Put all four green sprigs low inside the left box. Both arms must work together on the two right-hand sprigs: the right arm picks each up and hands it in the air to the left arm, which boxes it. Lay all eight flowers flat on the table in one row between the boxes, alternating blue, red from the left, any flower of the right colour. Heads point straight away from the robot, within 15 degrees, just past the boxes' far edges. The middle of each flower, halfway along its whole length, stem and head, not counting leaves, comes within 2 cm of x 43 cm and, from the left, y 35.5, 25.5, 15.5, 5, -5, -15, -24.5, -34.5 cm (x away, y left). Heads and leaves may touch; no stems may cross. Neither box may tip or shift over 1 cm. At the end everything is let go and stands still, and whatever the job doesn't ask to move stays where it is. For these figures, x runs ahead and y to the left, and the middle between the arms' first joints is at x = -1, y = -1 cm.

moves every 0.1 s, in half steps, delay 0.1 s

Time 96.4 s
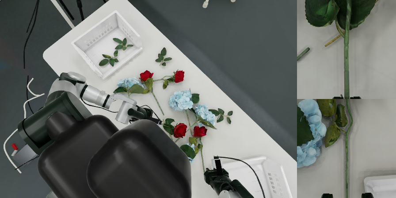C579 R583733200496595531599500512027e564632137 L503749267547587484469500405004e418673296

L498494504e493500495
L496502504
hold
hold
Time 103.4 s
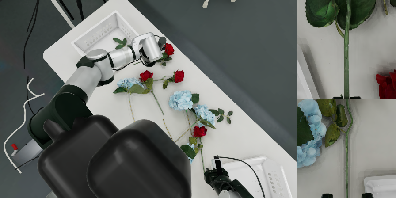C579 R583733200496595531599500512027e564632137 L496740359489598518548521415004e453659315

L500518504
L502524502
L500530498
L500520498
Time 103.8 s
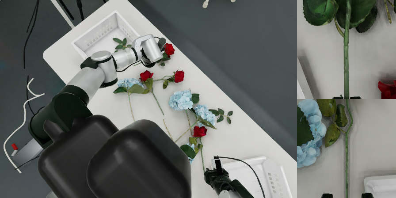C579 R583733200496595531599500512027e564632137 L496745360488598517549521415004e456659313

L493508491
L486502482
L480504484
L478504485
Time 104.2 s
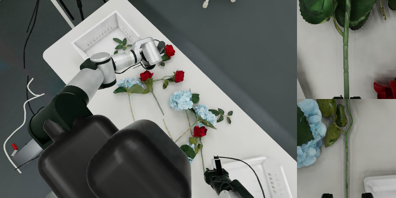C579 R583733200496595531599500512027e564632137 L495747357489598517548520415004e454661312

L478500481
L478500483
L478502483
L476500481
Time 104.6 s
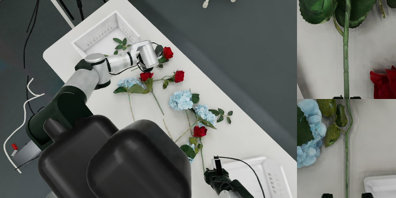C579 R583733200496595531599500512027e564632137 L492747353489598517548520415004e447663312

L478500483
L478502483
L480500484
L478500483
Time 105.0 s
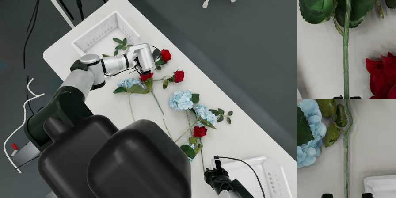C579 R583733200496595531599500512027e564632137 L489747349489598517548520415004e442664312

L485500492
L489482495
L489462495
L492450497
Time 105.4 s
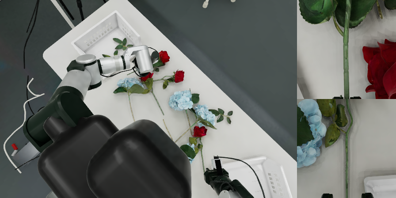C579 R583733200496595531599500512027e564632137 L486743346488598517548521415004e438664313

L496450502
L500470504
L498490504
L496498504
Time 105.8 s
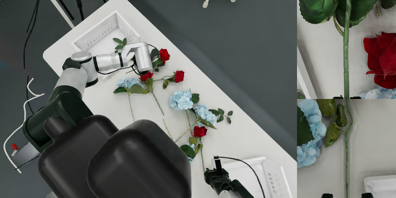C579 R583733200496595531599500512027e564632137 L486737346488598517548521415004e435662314

L498498504
L498498504
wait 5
L499478492500504498497
L498456486500506498497
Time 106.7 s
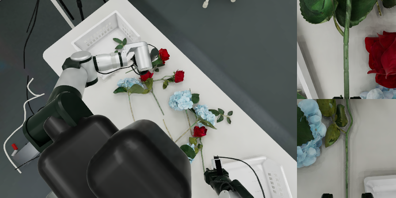C579 R583733200496595531599500512027e564632137 L485735346489598517547521414004e433661314

L496468479498508496497
L495488473499510494497
L492498469496510496497
L493498471496510496497
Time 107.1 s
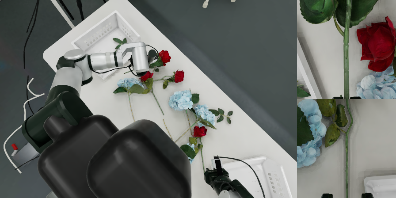C579 R583733200496595531599500512027e564632137 L485731342492598517543519412004e429660315

L495498471499510494497
L495498471499510494497
L495498475498508496497
L495500477498508496497
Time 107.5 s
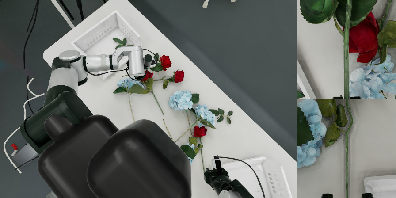C579 R583733200496595531599500512027e564632137 L484730336497599516537516409004e424660314

L495500471497510494497
L494502469496510496497
L493502471498510496497
L495502471499512494497
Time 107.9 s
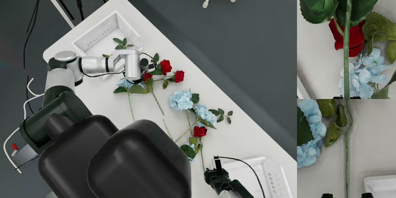C579 R583733200496595531599500512027e564632137 L483730331501599514532513406004e419659313

L494502469499512494497
L493502473498510496497
L495502473496510496497
L495502471496510496497
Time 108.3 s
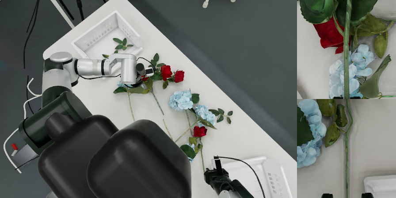C579 R583733200496595531599500512027e564632137 L482730325507599513525511404004e415659311

L494502469498510496497
L494502469498510496497
L494502469496510496497
L494502469497512494497
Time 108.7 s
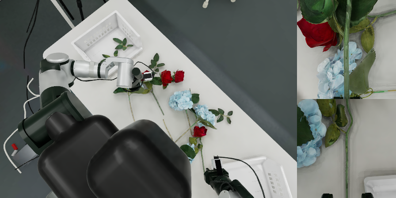C579 R583733200496595531599500512027e564632137 L481730319510599511519509402004e412658310

L493502473498510496497
L493502473498510496497
L495500471498510496497
L494502469498510496497
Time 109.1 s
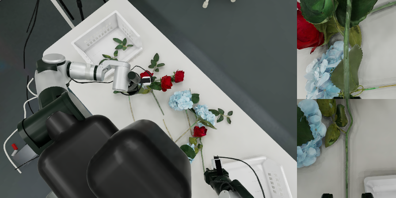C579 R583733200496595531599500512027e564632137 L480730313515599508512506401004e408657309

L494502467497512494497
L492502467497512494497
L492502469498510496497
L495500471498508496497
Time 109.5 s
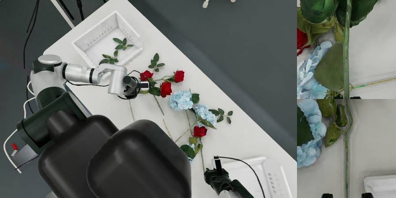C579 R583733200496595531599500512027e564632137 L479730308519598506505505400004e404656308

L495500471496510496497
L493502471496512496497
L494502469498510496497
L494502469499510494497
